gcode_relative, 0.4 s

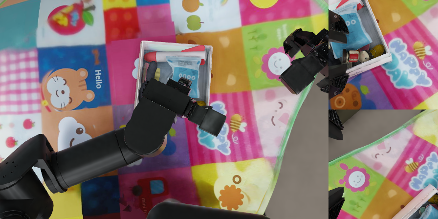R 427 -318 193, 2 -1 -100, 83 56 1, 82. L 415 -20 93, 22 -15 -96, -80 54 -26, 39. Camera 160 43 1133, 22 -2 -98, -10 -99 0

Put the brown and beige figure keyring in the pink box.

T2 G91 G1 X10.9 Y55.2 Z45.1 A-0.4 B-0.1 C-0.1 S67.5
